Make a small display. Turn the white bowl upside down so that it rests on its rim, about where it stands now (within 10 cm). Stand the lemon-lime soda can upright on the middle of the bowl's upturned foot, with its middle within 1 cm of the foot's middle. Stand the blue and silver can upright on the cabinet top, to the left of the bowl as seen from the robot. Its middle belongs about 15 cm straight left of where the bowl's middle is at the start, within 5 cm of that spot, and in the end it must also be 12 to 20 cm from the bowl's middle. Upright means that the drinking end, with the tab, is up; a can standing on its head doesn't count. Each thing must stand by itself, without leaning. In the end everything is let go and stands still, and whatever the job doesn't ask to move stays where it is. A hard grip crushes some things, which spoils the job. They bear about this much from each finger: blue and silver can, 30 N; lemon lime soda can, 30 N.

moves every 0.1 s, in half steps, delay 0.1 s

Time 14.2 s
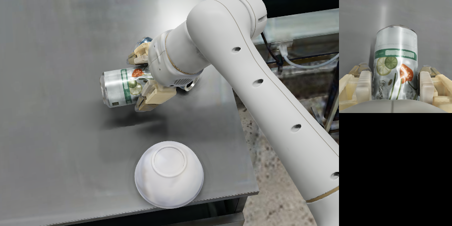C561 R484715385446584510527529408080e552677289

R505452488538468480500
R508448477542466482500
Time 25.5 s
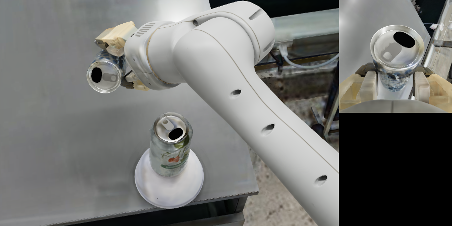C561 R476679372443571540545568442061e557658262

R462510438474536524500
R463522442472536523500
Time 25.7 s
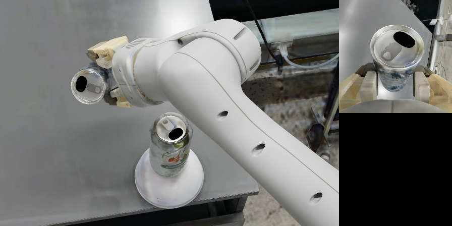C561 R471681365442571540530565430061e558655257

R469528443472536521500
R471538449472538521500
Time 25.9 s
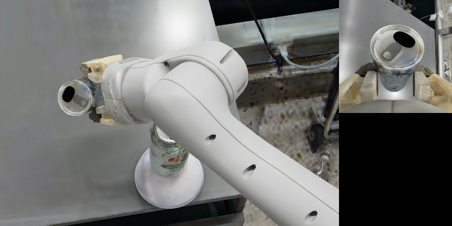C561 R468685359442570541513558419061e559654253

R473544451472538521500
R476550455472536521500
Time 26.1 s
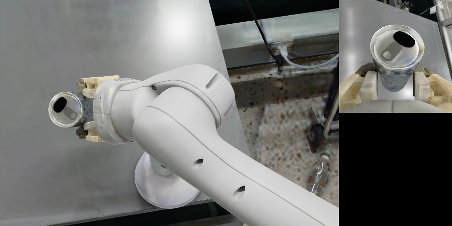C561 R465690354442570541496548413061e559653249

R478552458472536521500
R478554460470538521500
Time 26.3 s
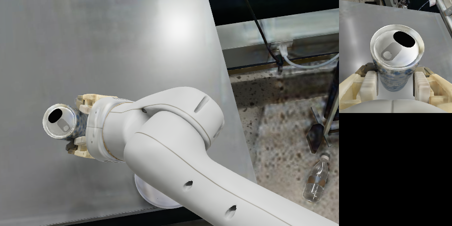C561 R463696350442570542479537409061e560652246

R476554459472536521500
R476556461472536523500
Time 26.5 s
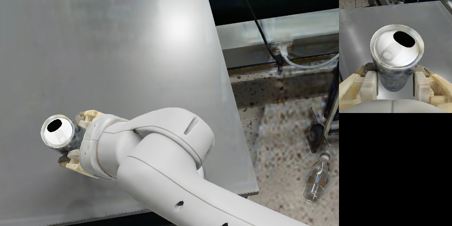C561 R460702346442570542463524410061e560651244

R478558462472536523500
R485550472476530518500
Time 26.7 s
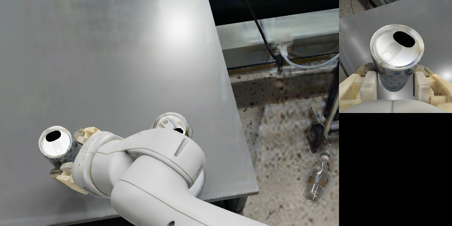C561 R458708342442569543449510415061e560651243

R492542483481524512500
R495536493491512507500
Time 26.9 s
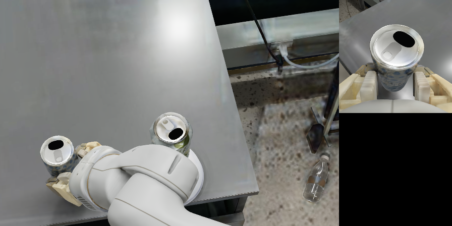C561 R457712340442569543440500420061e560651242

R494532495
R498526498
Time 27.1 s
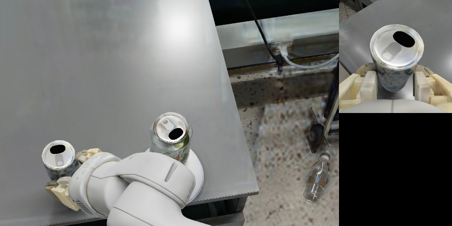C561 R456715340442569543440500420061e560651243

R500522500
R500516502
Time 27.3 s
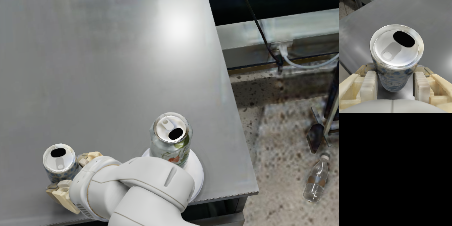C561 R457717339442569543440500420061e560651243

R498512502
R498508500498500500534
